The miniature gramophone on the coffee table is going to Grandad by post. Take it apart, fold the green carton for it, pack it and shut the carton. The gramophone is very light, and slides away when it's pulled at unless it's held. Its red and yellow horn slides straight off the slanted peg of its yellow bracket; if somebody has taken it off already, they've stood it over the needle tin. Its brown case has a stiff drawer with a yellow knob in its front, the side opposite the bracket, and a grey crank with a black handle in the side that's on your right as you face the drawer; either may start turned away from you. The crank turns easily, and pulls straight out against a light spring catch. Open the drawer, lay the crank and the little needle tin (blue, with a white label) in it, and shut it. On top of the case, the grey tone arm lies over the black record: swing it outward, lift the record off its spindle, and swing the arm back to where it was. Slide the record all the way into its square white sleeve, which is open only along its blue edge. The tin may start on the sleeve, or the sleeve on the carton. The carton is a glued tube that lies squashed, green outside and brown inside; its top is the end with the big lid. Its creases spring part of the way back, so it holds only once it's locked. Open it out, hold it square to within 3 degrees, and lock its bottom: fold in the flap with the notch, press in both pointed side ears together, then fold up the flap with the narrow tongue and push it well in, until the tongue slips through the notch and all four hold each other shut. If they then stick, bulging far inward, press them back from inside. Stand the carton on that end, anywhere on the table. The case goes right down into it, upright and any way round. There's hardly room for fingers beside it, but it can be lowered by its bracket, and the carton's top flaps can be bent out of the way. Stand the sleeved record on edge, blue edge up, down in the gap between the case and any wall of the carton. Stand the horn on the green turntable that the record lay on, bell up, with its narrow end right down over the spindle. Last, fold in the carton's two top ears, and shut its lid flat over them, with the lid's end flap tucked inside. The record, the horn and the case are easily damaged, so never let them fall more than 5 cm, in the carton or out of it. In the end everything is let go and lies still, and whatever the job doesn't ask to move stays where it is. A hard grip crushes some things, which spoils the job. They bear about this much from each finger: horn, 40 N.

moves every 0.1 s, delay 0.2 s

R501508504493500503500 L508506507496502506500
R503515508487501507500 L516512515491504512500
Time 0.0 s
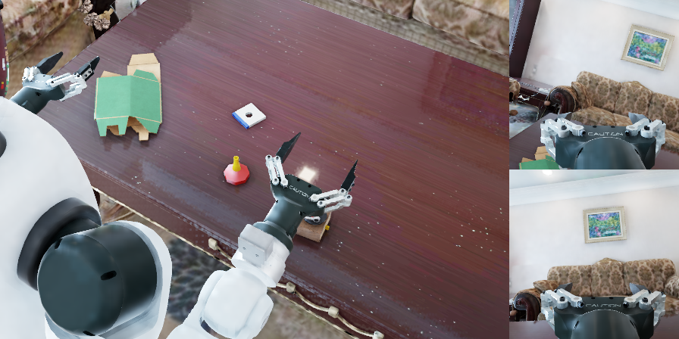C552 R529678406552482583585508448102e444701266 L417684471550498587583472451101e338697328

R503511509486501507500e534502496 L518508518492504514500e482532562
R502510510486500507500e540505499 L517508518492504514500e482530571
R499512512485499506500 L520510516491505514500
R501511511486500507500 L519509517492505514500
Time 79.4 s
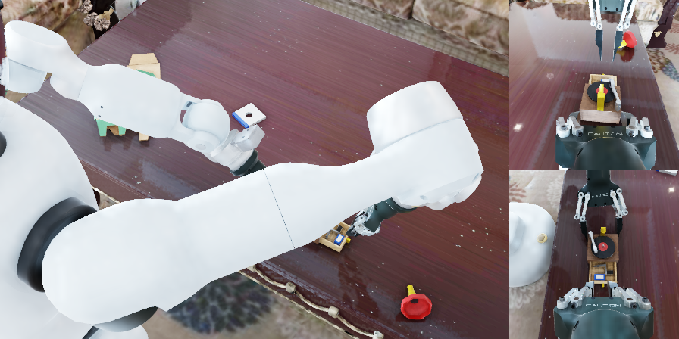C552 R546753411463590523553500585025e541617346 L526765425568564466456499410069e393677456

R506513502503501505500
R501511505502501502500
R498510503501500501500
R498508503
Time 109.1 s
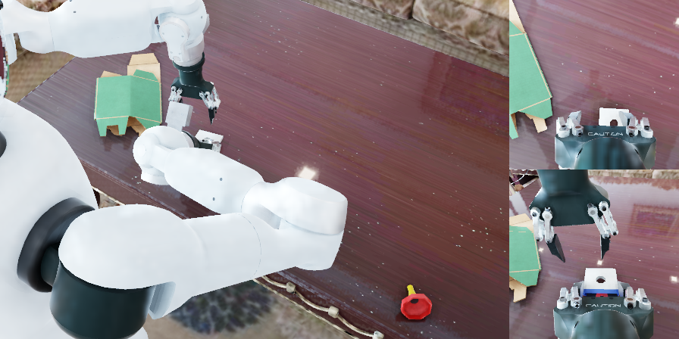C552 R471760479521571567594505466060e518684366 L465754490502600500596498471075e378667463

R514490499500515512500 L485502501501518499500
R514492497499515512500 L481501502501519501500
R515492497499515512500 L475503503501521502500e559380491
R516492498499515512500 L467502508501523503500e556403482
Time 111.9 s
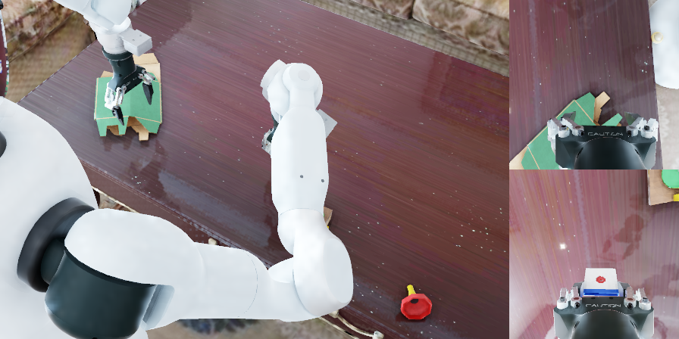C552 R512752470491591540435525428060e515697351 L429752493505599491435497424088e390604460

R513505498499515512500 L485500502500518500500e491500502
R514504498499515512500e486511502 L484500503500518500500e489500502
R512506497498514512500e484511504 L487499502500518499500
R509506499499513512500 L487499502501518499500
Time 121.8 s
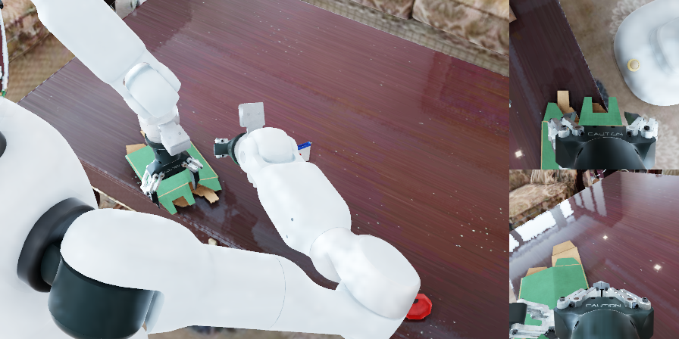C552 R479750468468568566595518527000e535678336 L456761438505599490415499447087e398616462

R494505499503489494500
R494506499502490494500
R492504499502491494500
R493504499502490494500
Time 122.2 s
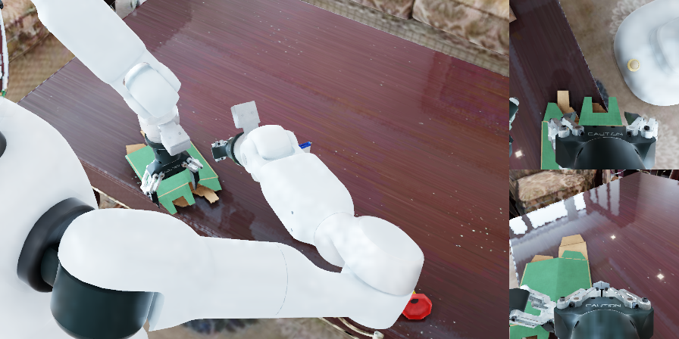C552 R477752468464568564591509541000e536673340 L456761438505599490415499447087e398616462

R493504499502490495500e502489513
R497503500501494497500e502490510
R499502499500497498500
R499502499
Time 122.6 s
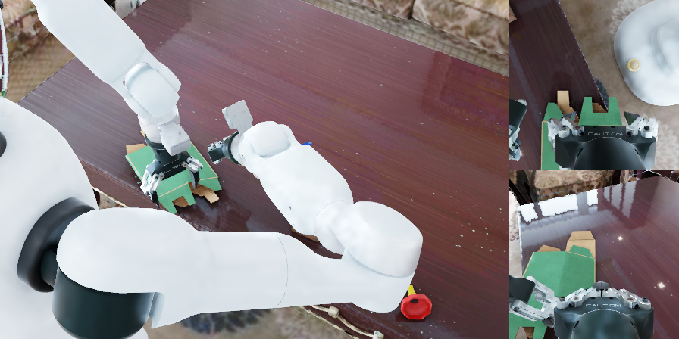C552 R474753468462569561585501552000e537670344 L456761438505599490415499447087e398616462

R499502498
R499502498
R499501498
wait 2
R498482501 L498486504500500498514
R497464504 L495471507499500497514
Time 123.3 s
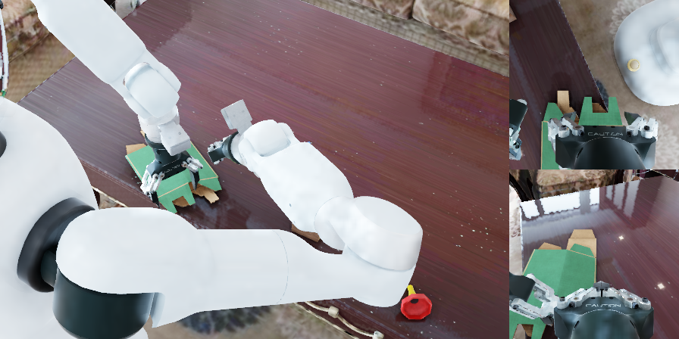C552 R474753468461570561584500554000e537668345 L456761438505599490415499447087e397616462

R495481511 L492478511497501491509
R493512511501501500500 L489493511495503487500
R494536504 L485501511494502488500
R497539502 L491499511495501489500
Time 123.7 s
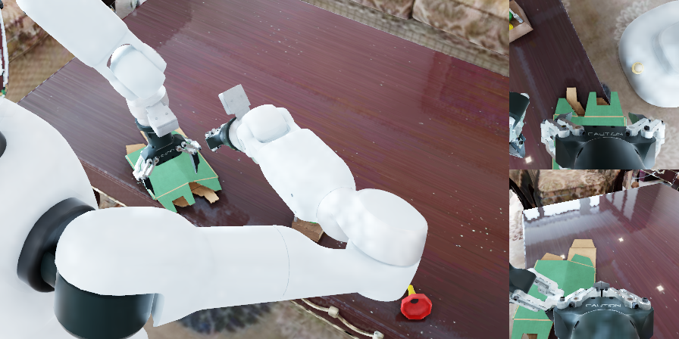C552 R472746471461569561584500554000e537667346 L455754441515598487415507448100e387611463

R501536501 L491499510496500491500
R501520500 L490499512496501489500
R501508499 L490499514495502487500
L488501516495501488500
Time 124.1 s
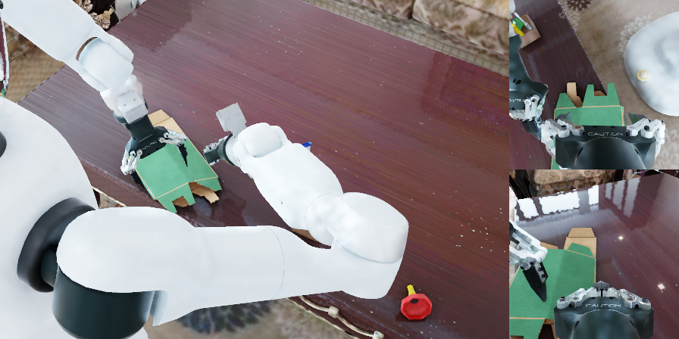C552 R471759472462570561585500553000e534672350 L451753445531593479415517450100e371614465

L490501514496501489500e465517498
L491501512497500491500e471515498
L496500508499500495500
L497500506499500496500
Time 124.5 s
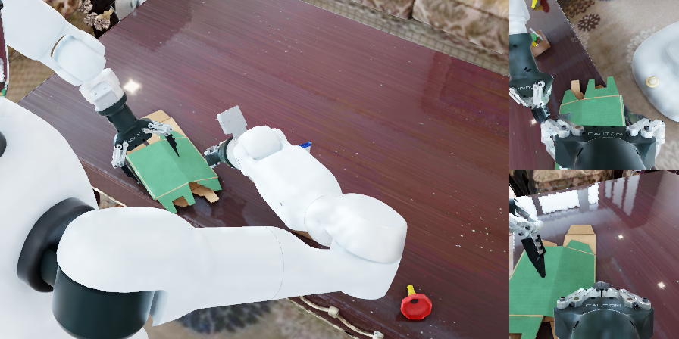C552 R471761472462570561585500553000e534673350 L448753449544585473417528451100e358618464

L496499505498501495500
L493501508498500495500
L495501508498500495500
L494501507498501495500
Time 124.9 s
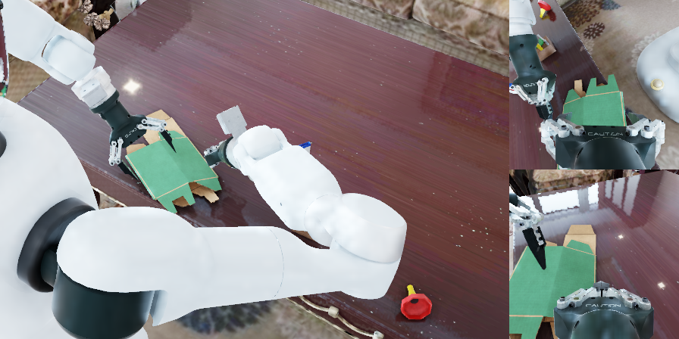C552 R471761472462570561585500553000e534673350 L447752452552580470419534451100e352622464

L496501506499500497500
L497502504
hold
hold
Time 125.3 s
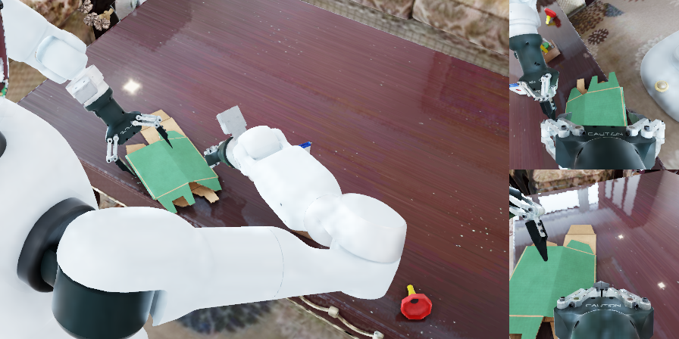C552 R471761472462570561585500553000e533673350 L445752454556576468421537451100e349624463

hold
R497506504500500500490 L501510499
R494513509 L504519498
R495516506 L507519497
R499516502 L509514498
R499510497 L508506500
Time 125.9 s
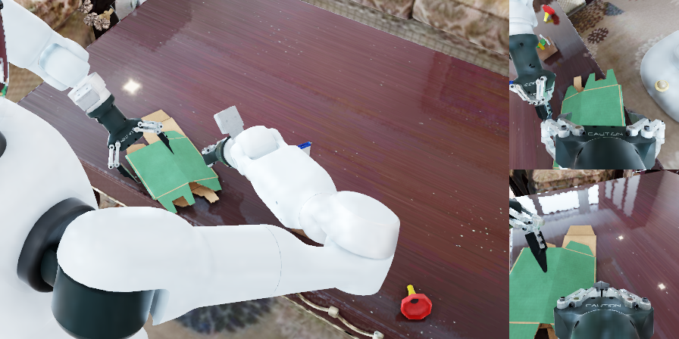C552 R469763474462569561585500553000e532675352 L446757453556576467421537450100e352627464

R495504495 L506499502
R496501496 L507492505
R498502497 L507488505
R500502498 L508488505499500502500e501496500
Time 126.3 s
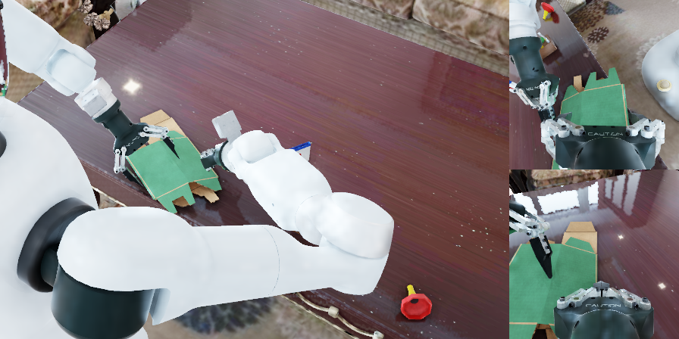C552 R468766474462569561585500553000e531676353 L448759453556576467421537450100e355628465

R500502498 L508490504497500504500e506496501
R500502498 L510491506495500507500
R500502498 L511493508495500509500
R500501498498497502500 L513494510495500509500
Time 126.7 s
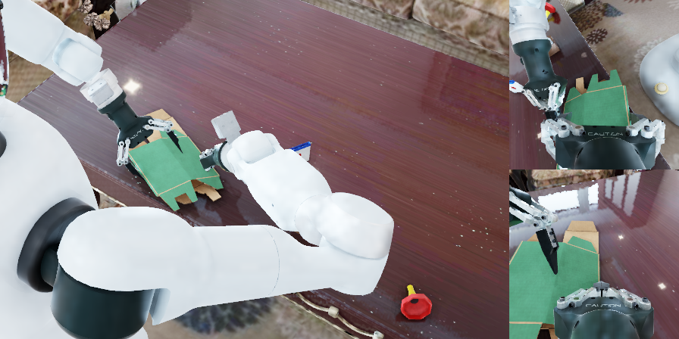C552 R468766474462569561585500553000e531676353 L450755454552578464419530449100e357627466

R499501497497494504500 L513495512495500509500
R500502499496493506500 L513496513495500509500
R500503499495492507500 L513497513495499509500
R501503500495491507500 L513498513496499508500
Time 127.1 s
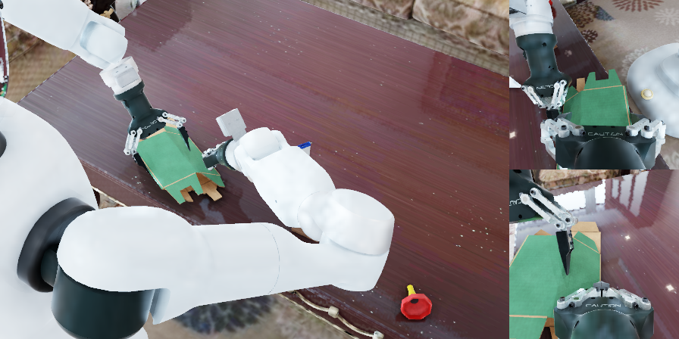C552 R468766474456569557582505557000e530675355 L454754456539581456416513448101e368625467

R501503500495491506500 L514498512497500507500
R502503500495491506500 L515498512499499503500e514509501
R501503500495491507500 L515497513e507508501
R503503501495492506500 L513497511
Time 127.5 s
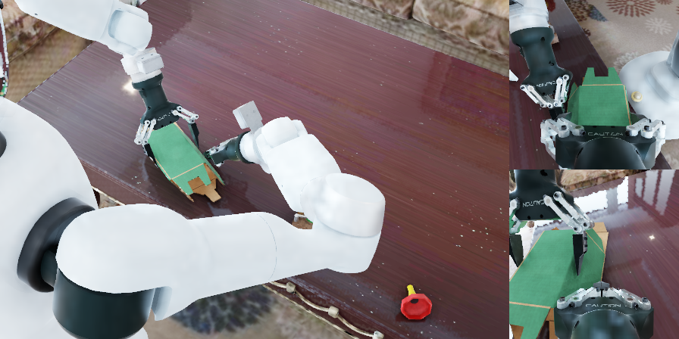C552 R468766473443567547574516566000e529674360 L457753458530582451415499447101e378627467

R504501503496493505500 L514498510
R505500504498497503500 L510504506
R505500504 L504509502
R502499502 L501507500
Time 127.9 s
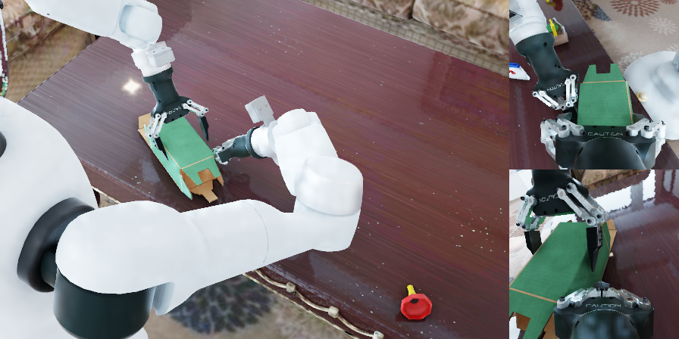C552 R467766472430564534561528574000e523674369 L463753463531582451416500446101e381630467

R501499502 L501506501
R501499502 L502506501
R500498502 L501507500499501501500
R499498501 L501505501
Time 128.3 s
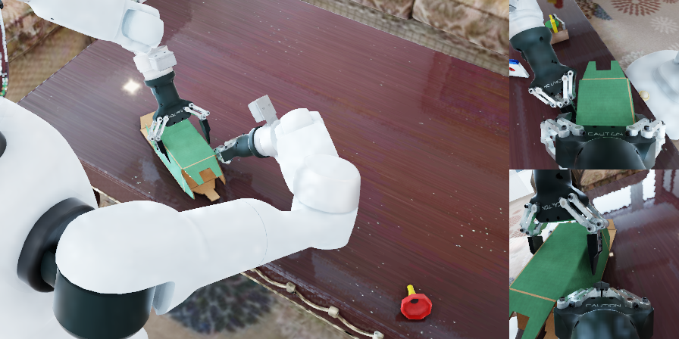C552 R468767473430564534562529573000e522674370 L463756463531582451416500446101e383632467

L500502500500500500489
L498500498501499499489
L498499498500500499460
L498499498500500500460
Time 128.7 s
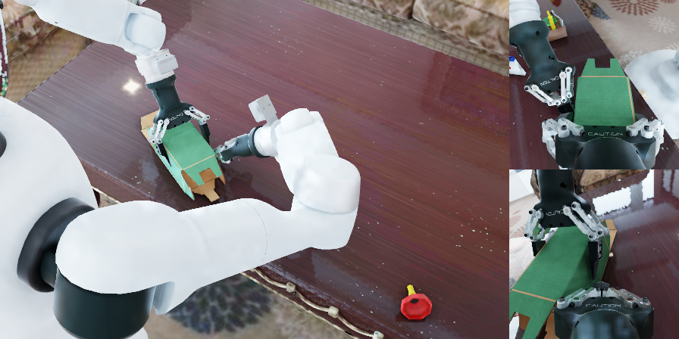C552 R468767473430563534562529573000e522674370 L463758463530582451415499447095e384634467

L500500500500500500460
L500500500500500500460
L500500500500500500460
hold
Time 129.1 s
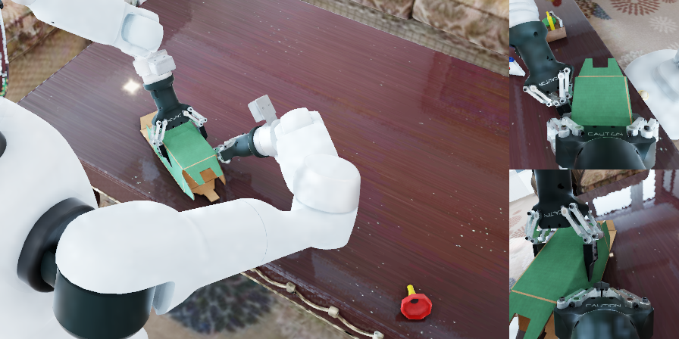C552 R468766473430563534562529573000e522674370 L462758462530582451416499446089e383633467

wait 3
R512496504
R524492508
R528482504503503499500 L501492500499500499490
R522474495506505500500 L502485500498499499490
R515470488507504501500 L503481501497499498490
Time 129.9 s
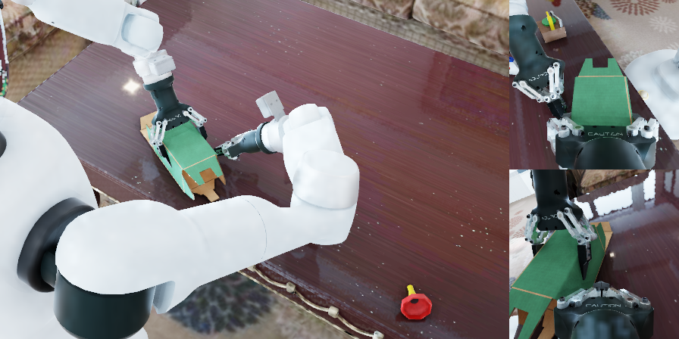C552 R472765474430563533561529574000e522673371 L462758462530582451416499447089e383633467

R509468488506503501500 L504483500497499497490
R509466488506503500500 L503484500497498497490
R511467487507504500500e519493462 L503483500496498497490
R505479491504502500500e510499475 L503489500497499498490
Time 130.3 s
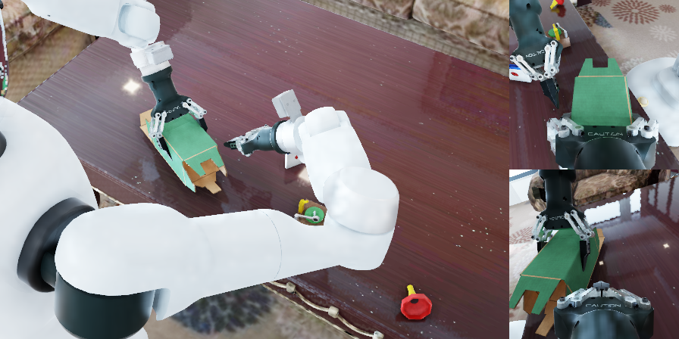C552 R481752470433560544567522571000e533668357 L463751462534579448417499445089e380631468

R503480490503501500500 L503490501497499497490
R506473489505502500500 L504487500496499496490
R513469488506504499500 L504486501496498497490
R507466488506503499536 L505486500495498496490
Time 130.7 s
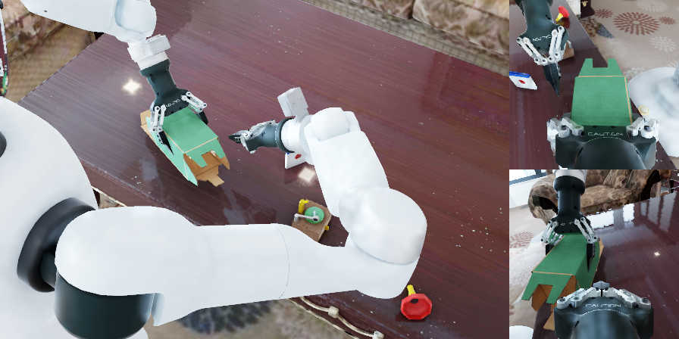C552 R485742466436557551570516570000e538665345 L464746462538574445418500443089e377631468

R502465486506503499536 L505486500495497496490e488508500
R503468487506503499528 L504489501496497496490e488509500
R496470484504501498510 L505489500495498496490
R491469482503501498500 L505490499495498496490
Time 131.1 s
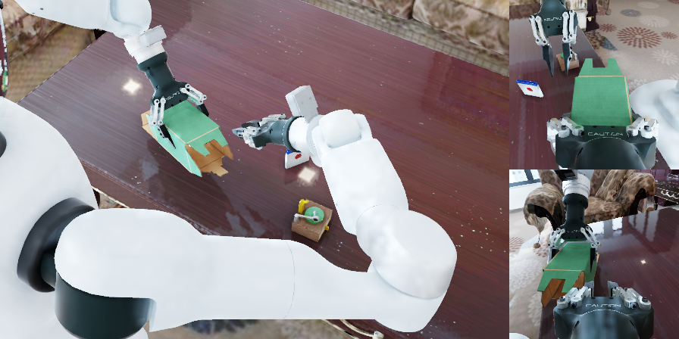C552 R489730462440554559574510567026e542660333 L466741462543569442420500441089e374632468

R489469482503500498500e502494474 L504492501496498496490
R492479486e501498481 L502494501497499497490
R491484489501500499500 L503496501497499498490
R492487489 L503496501497498497490
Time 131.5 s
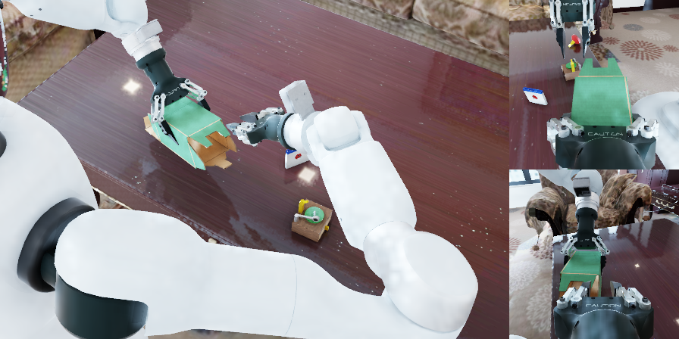C552 R487717455443553562575504566036e544656322 L468737461548562438421500438089e372635468

R491487489501500499500 L502498500497498498490
R494489492 L502498500498499498490
R494491494501500499500 L502498500498500498490
R497493496 L502498501e496508500
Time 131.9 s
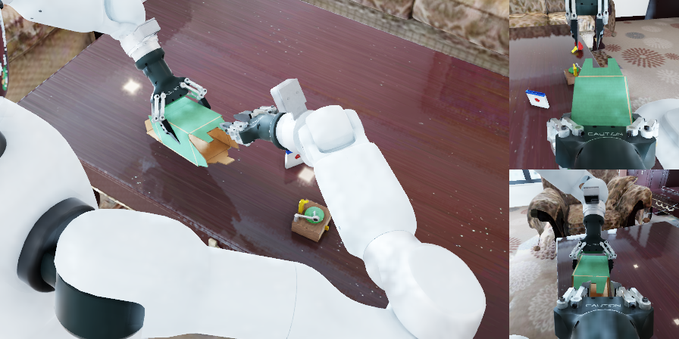C552 R484712450444554563576503565036e544654317 L469735461552558437423499436089e371637468

R497494496 L501499501e495507500
R498494496501501500500 L502497501499499499490
R497493496 L501498500
R497494495501500499500 L500499500499499499490
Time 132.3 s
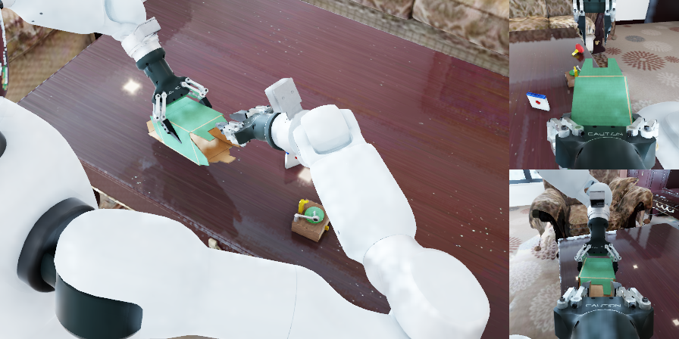C552 R483710448444553564576502565036e544653314 L470735461553556436423499436089e370639468

R498497497
hold
hold
hold
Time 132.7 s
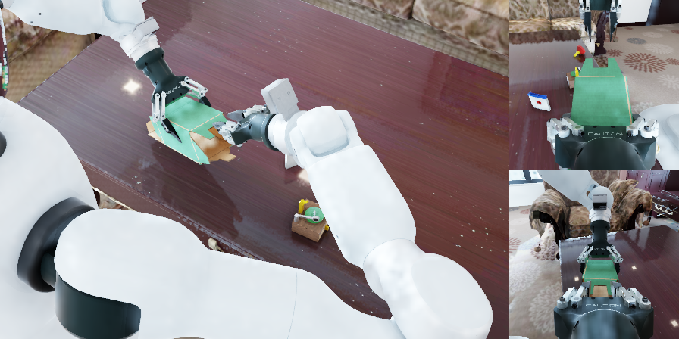C552 R481708447445553564576501565036e544652313 L469734461554555436424499435089e369640468

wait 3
R494511507
R488521513501500501500
R491532505
R501538496
R500534501
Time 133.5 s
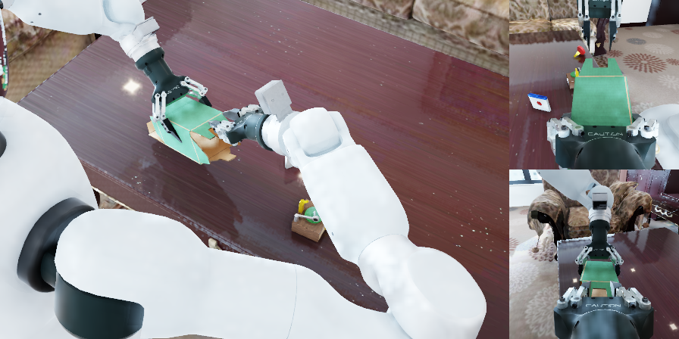C552 R479712450445552565576499565036e544655316 L470734461554555436424499435089e369640468

R493529507
R489520510
R489515510
R491509509e496513510
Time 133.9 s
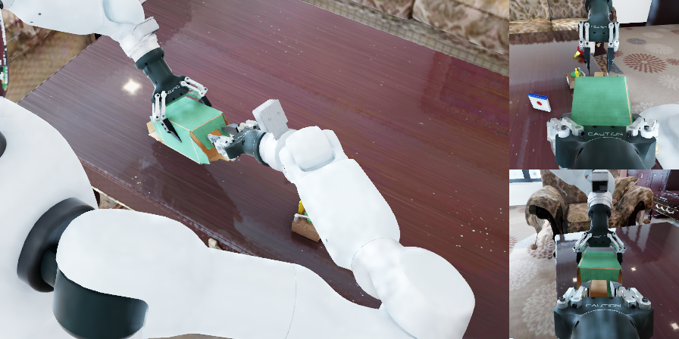C552 R478723452445552565576500565036e543660320 L470734461554555436424499435089e369640468

R492507507e496511508
R496504504
R498502501
R509497489
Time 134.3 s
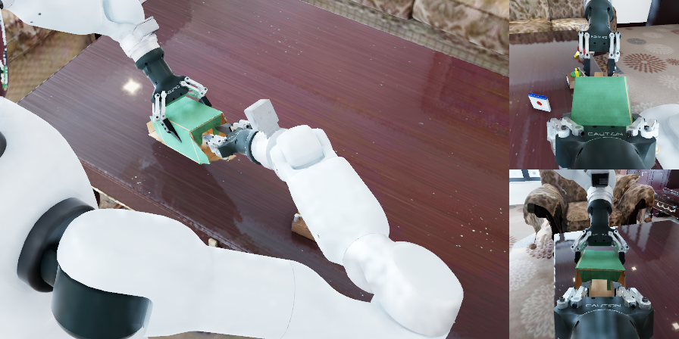C552 R474726455445552565576500565036e542663323 L470734461554555436424499435089e369640468

R518493478
R514494484
R507502489500500500540
R508507487500499500540
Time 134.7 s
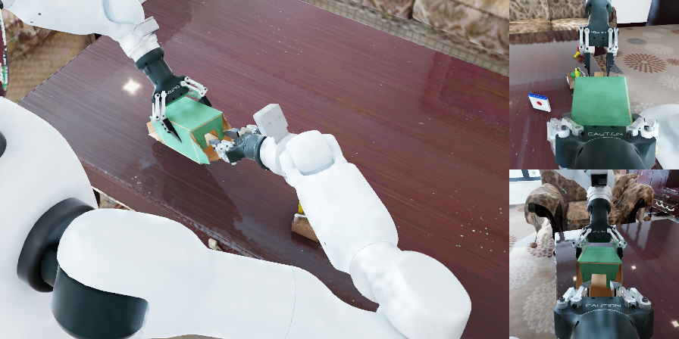C552 R479725451445553565576500564036e542661318 L470734461554555436424499435089e369640468

R509511488499500500540
R504511493499501501534
R500507496499500501524
R501506498499500500513
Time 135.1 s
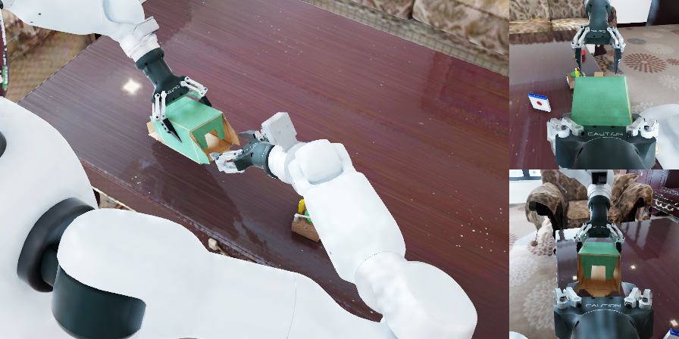C552 R482726447445552565576500565083e543660315 L470734461554555436424499435089e369640468

R494509507
R486513515
R491507505499500501460
R503500494499500500460e499503492
